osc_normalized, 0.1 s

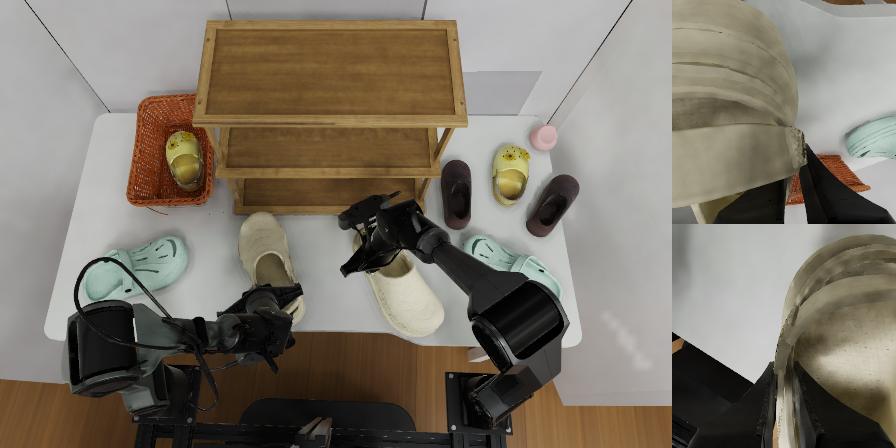R 248 -81 105, -9 18 -98, 55 -81 -20, 10. L 183 147 102, 49 30 -82, -40 91 9, 10. Camera -25 -31 1021, 37 2 -93, 4 -100 -1

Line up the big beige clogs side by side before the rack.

[-0.025, -0.005, 0.002, -0.009, -0.013, 0.108, 1.00, 0.000, -0.006, -0.002, 0.000, 0.000, -0.017, 1.00]
